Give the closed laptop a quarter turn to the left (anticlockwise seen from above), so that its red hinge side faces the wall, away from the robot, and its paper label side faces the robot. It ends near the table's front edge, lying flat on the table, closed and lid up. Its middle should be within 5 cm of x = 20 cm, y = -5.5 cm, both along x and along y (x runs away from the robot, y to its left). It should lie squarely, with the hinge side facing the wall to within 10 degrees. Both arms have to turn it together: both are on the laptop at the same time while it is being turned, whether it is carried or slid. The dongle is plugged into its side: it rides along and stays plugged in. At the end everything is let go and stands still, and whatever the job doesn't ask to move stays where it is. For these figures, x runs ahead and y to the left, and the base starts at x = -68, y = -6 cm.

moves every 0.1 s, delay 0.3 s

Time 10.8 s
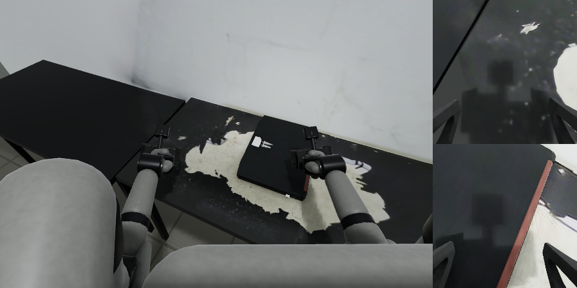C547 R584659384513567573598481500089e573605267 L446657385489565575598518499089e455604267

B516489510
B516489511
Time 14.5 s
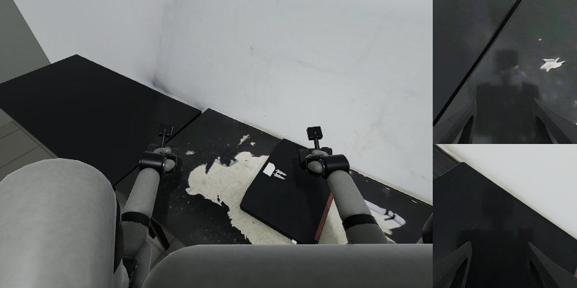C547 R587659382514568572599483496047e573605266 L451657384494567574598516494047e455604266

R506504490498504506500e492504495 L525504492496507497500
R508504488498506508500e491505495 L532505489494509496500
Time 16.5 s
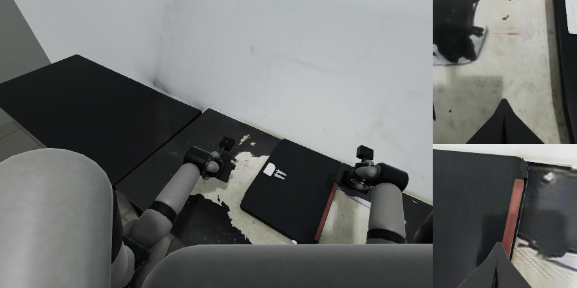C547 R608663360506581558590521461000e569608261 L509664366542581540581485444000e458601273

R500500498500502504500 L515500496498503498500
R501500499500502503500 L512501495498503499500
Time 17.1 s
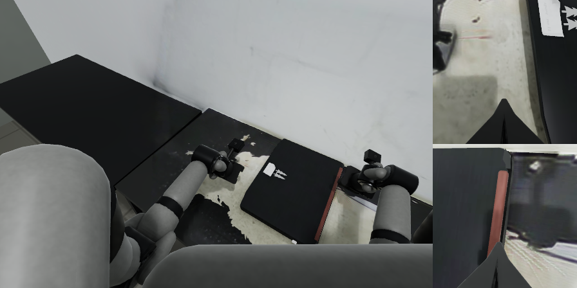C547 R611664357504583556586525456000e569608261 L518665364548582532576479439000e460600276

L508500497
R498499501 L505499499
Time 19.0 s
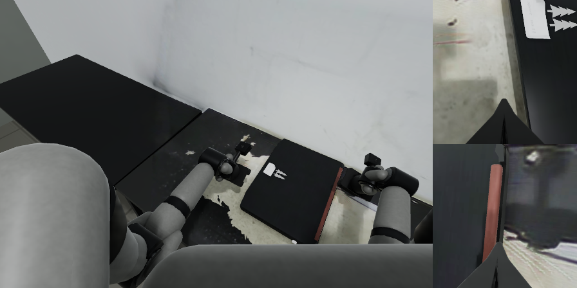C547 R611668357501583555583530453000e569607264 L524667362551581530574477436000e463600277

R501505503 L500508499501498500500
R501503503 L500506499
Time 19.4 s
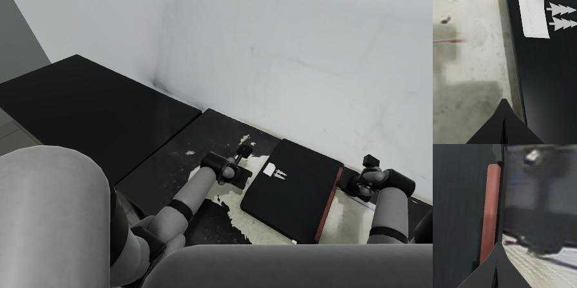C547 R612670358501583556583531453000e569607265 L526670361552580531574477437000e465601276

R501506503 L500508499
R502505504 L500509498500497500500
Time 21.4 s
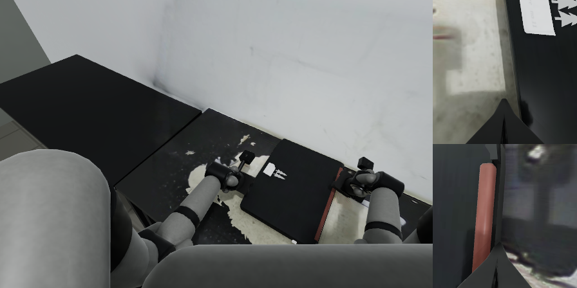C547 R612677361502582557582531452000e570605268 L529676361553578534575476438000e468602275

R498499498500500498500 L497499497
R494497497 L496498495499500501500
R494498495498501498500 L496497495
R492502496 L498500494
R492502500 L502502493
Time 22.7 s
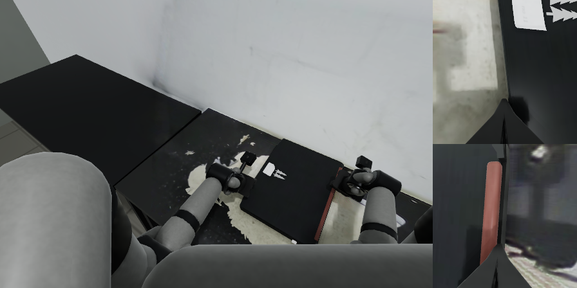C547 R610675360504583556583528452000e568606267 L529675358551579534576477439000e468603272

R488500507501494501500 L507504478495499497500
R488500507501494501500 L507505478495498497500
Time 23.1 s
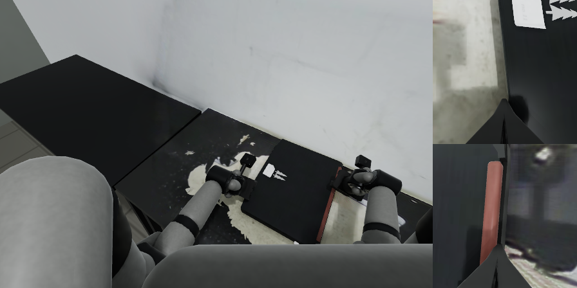C547 R610675361503583556585527455000e570606267 L529675355550579535578476442000e467605270

R486500507500495502500 L507504480496499497500
R486500508501494502500 L506506477495499498500
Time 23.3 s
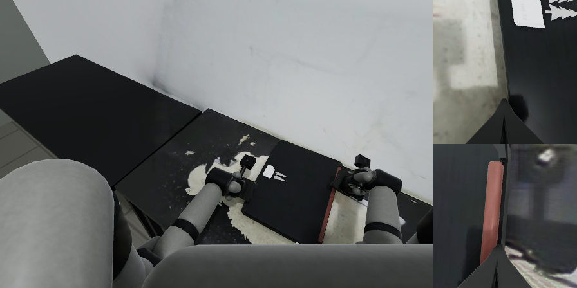C547 R610675361502583556586527457000e571605267 L529674354550579535579476443000e467606268

R485500508501494502500 L506505477495499498500
R486500507501494502500 L507505478495499497500
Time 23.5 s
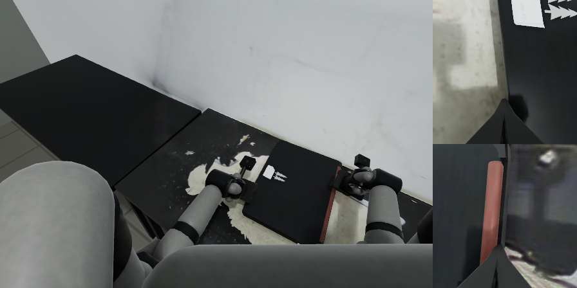C547 R610675361502583555587526458000e571605267 L529674352550579535579475444000e467606266

R486501507501494502500 L507505478495499497500
R486501507501494502500 L508504481495499497500
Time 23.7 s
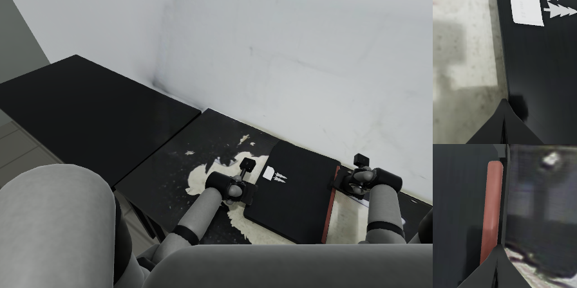C547 R610675361500583555588526460000e572605267 L529674350549580535580475446000e467607264

R485501507500494502500 L507505480495500497500
R484501506500494503500 L507505479495500497500
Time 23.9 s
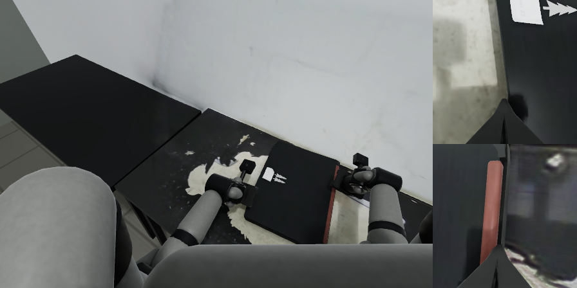C547 R610675362499584555589526462000e573604267 L529674349549580536581474447000e467608262

R483500507501494503500 L507505477495499497500
R483500507501494502500 L508505477495499498500
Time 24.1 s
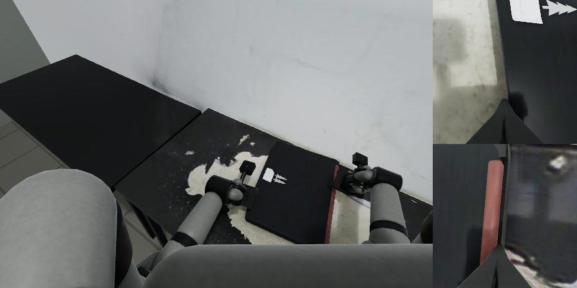C547 R610676362498584555590525464000e574604268 L529674347549580535581473449000e467608261

R483500508501494502500 L508505477495499498500
R483501508501494502500 L508504477495500497500
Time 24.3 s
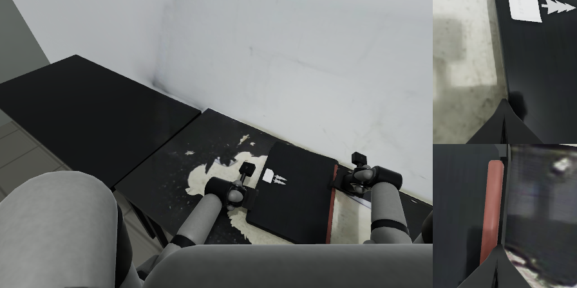C547 R609676362497584554591525466000e575604268 L529674345549580535582472450000e467609259

R484501507501495503500 L508504480496500497500
R483501506501494503500 L508504480496500497500
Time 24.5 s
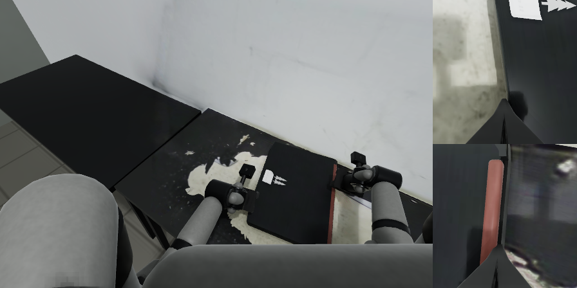C547 R609676363496584554592524469000e576603268 L529675343548580535583472452000e468609257

R482501506500494503500 L508504478496500497500
R481501506500494503500 L509504477495501497500
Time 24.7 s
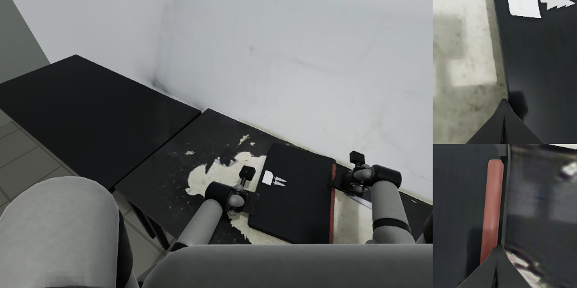C547 R609676363495584554592524470000e577603268 L529675342548580535583471453000e468610256

R481501507501493502500 L509504477495501497500
R481501507501493502500 L509504477495500497500
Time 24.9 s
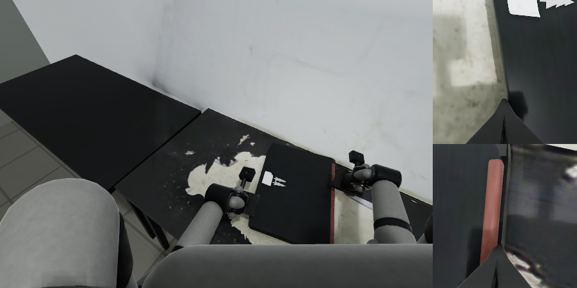C547 R608676363494584554593524473000e577603268 L529674340548580536584471454000e468610254

R480502506500493503500 L510504476495500497500
R480502505500493503500 L509503477495501497500
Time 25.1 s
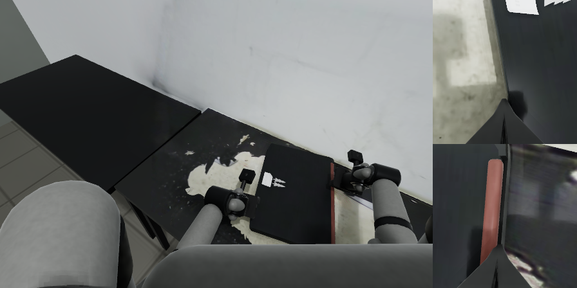C547 R608675364493584553594524475000e578602269 L529675338548581535584470455000e468610252

R480501505501493503500 L510503476495501497500
R479501506501494503500 L510503477496501497500
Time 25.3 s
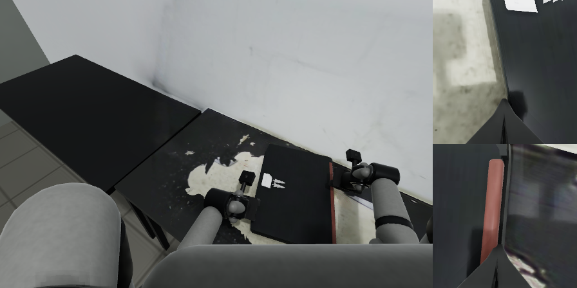C547 R607675364492585553595523478000e579602269 L529675336547581535584469456000e468611251

R479502505500494503500 L510503476496501497500
R479502506500493503500 L511502476496501497500
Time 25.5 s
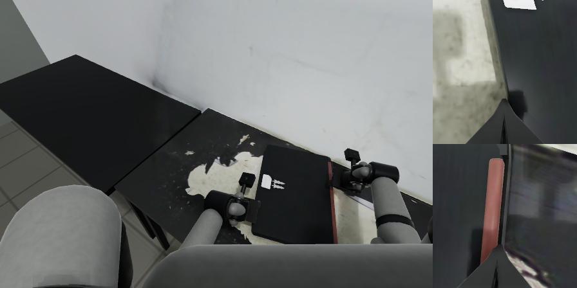C547 R606675365490585552595523481000e580601269 L529675334547581534585469457000e468611249

R479502505500493503500 L512502477495502497500
R479502505500493503500 L512502477495502497500
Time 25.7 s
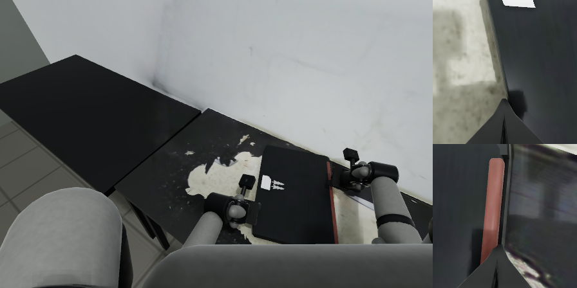C547 R606675365489585552596522483000e580601269 L529675332547581534585468458000e468611247

R478502505501493504500 L512502477496502497500
R477502505501493504500 L513501476496502496500
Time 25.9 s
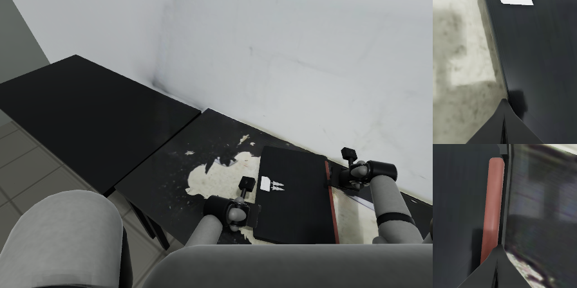C547 R605675366488585551596522486000e581600270 L529675330547581534585468459000e468611246

R477502504500493503500 L512501476496502496500
R476502504500493503500 L512501476496502497500
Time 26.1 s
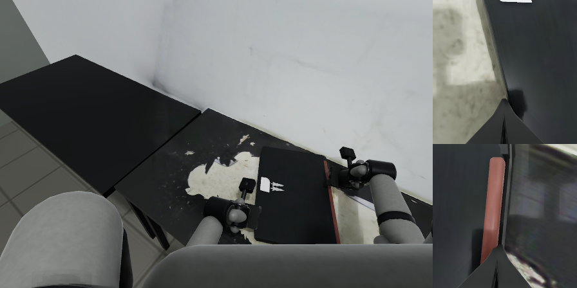C547 R604676366487585551597522489000e582600270 L529675329547582533585468459000e468612244

R478502504500494503500 L512501478496502497500
R477503504500493504500 L512500479496503497500
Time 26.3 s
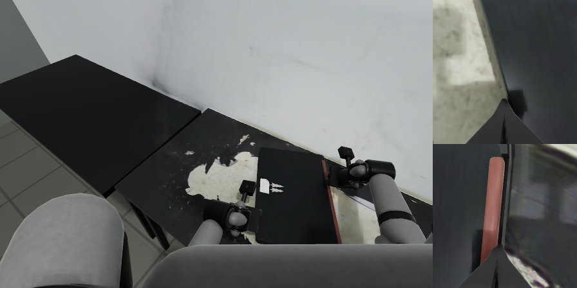C547 R603676367485585551597522491000e582599270 L529675326547582533585467459000e468612243

R476503503500493504500 L512500479496503497500e505500488
R475503503500493504500 L512500478496503497500e506500487
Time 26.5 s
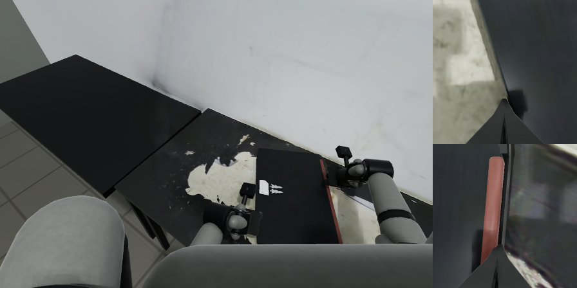C547 R602675367484585550597521494000e583599271 L529675324547582532585467460000e468612241

R476503503500493503500 L513499479496502496500
R475502503500492503500 L513499480496502496500
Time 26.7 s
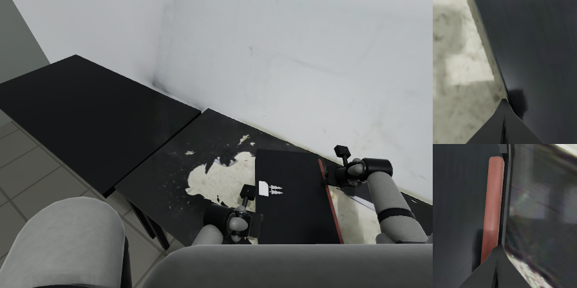C547 R601675368483585549598522497000e583598271 L529675322547583531585467459000e468612240

R477502502500493504500 L512499483497502496500
R476502502500494504500 L512499483497503496500
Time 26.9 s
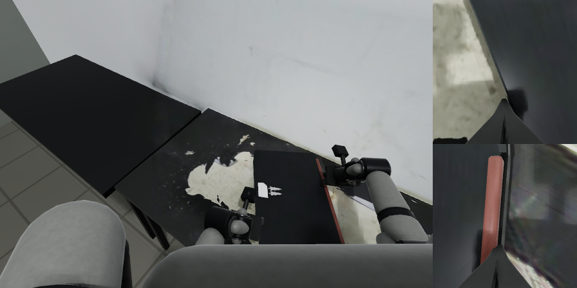C547 R599676368481585549598521500000e584598272 L530675320547583530585467459000e469612238

R474503503500493504500 L512498481497503496500
R472503503500492503500 L513498479497503497500
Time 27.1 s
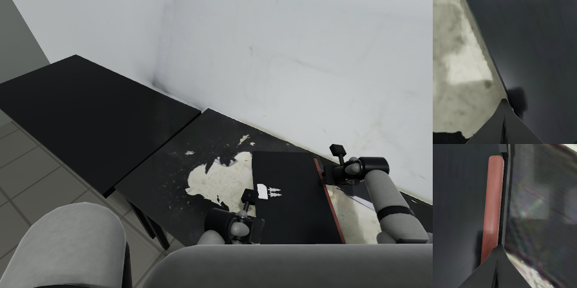C547 R598675369480585548598521503000e584597272 L530675318547583529585466460000e469612237

R472503502500492504500 L513499479497503497500
R473504500499492504500 L512498481497503497500
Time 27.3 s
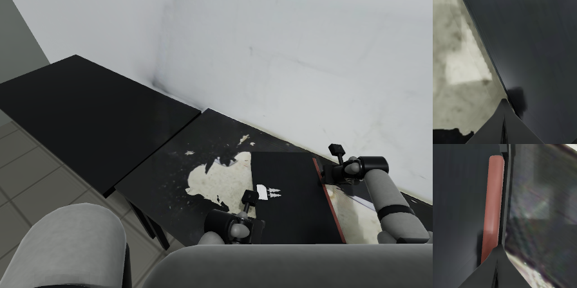C547 R597675369479585548598521505000e584597272 L530675317547583528585466459000e468612236

R472503501499492504500 L511498482497503497500
R472503501500492504500 L511498482497504497500
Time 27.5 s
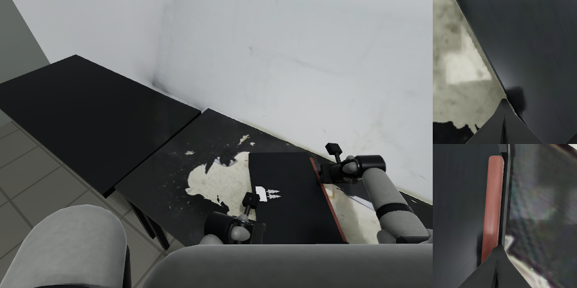C547 R595675370478585547597521509000e585596273 L531675314548584527584465459000e468612235

R471503500500492504500 L511498482498504497500
R471504499499492504500 L512498482498504497500e501499491
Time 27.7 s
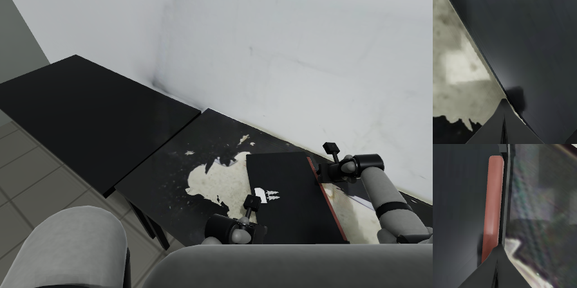C547 R593675370476585546597520513000e585596274 L531675312548584526584465458000e468611234

R471504499499492504500 L511498482497504497500e502499491
R471504499499492504500 L512497483497504496500
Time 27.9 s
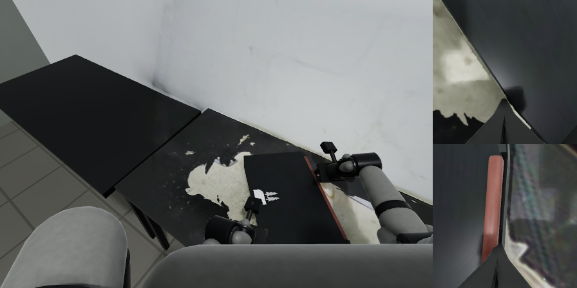C547 R591675371474585546597520516000e585596274 L531675310548584524583465457000e467611233

R472504498499493504500 L512496486498503496500
R472505497499493504500 L511498485498504497500
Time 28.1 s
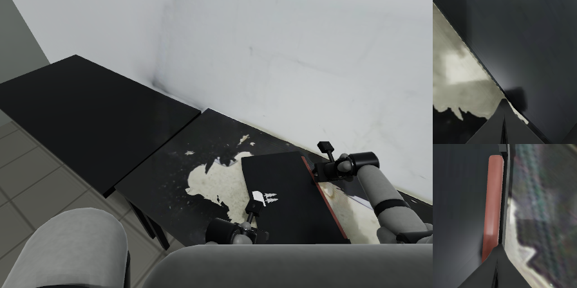C547 R589675371473585545596520520000e585595275 L532675308548585523583465456000e467611232

R472505497499492504500 L511497485498504497500
R471505497499492504500 L511496486499504497500
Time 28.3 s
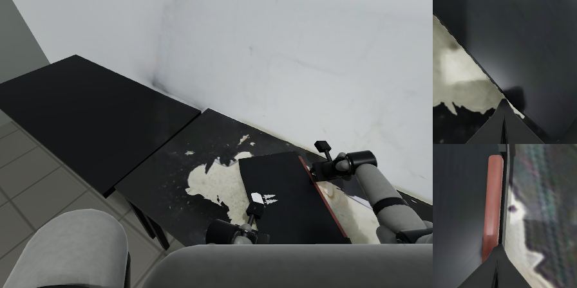C547 R587675372471585544595520523000e585595275 L532675306548585521582465455000e467611231

R474505496498494504500 L510497489499503497500
R474505496498494503500 L509497490499503497500
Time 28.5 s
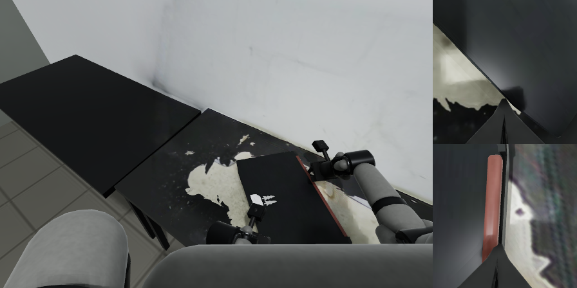C547 R585675372470585543594520526000e585594276 L533676304549585520581464453000e466611230

R473505496499493503500 L509497490499504498500
R470505496499492504500 L509496489499505498500
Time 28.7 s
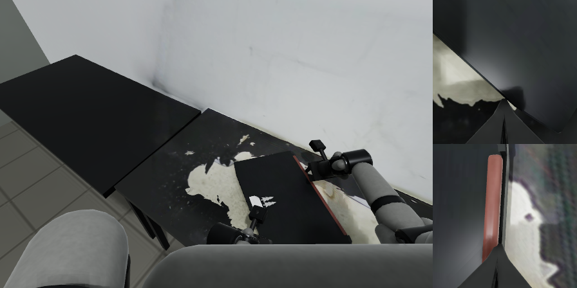C547 R583675372468585542593520529000e585594276 L533676303549585519580464452000e466611230

R470506495498492504500 L509496490499504497500
R471506494498493504500 L509497490499504497500
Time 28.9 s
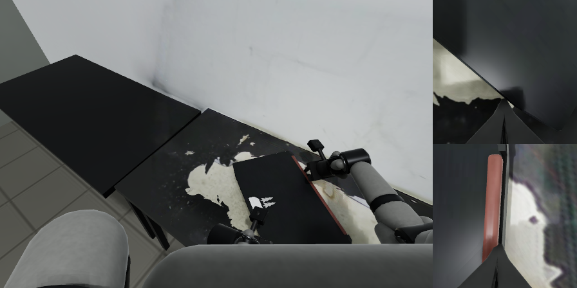C547 R582675373468585541593520531000e585594277 L533676302549585518580464451000e465611230

R472505495498494504500 L508496491499504498500
R472505494498493504500 L508496492499504498500
